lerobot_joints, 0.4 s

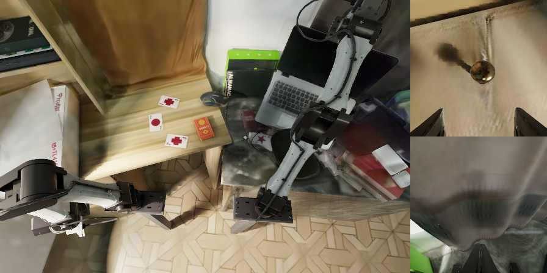R joints -22 124 146 -59 1 1, 525 -446 340, 74 -32 -59, -40 -92 0, 0. L joints 112 111 23 15 36 -87, -1 493 -80, 45 44 -77, -32 89 32, 53. Camera -153 -23 848, 46 2 -89, 6 -100 1
{"right_j1.pos": -22.2, "right_j2.pos": 124.5, "right_j3.pos": 146.4, "right_j4.pos": -58.6, "right_j5.pos": 1.0, "right_j6.pos": 1.1, "right_grip.pos": 0, "left_j1.pos": 112.2, "left_j2.pos": 110.8, "left_j3.pos": 22.7, "left_j4.pos": 15.4, "left_j5.pos": 35.9, "left_j6.pos": -87.3, "left_grip.pos": 54}

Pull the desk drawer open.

{"right_j1.pos": -22.1, "right_j2.pos": 119.9, "right_j3.pos": 139.8, "right_j4.pos": -60.3, "right_j5.pos": 1.1, "right_j6.pos": 1.1, "right_grip.pos": 0, "left_j1.pos": 109.3, "left_j2.pos": 118.4, "left_j3.pos": 24.5, "left_j4.pos": 23.3, "left_j5.pos": 34.9, "left_j6.pos": -90.6, "left_grip.pos": 53}
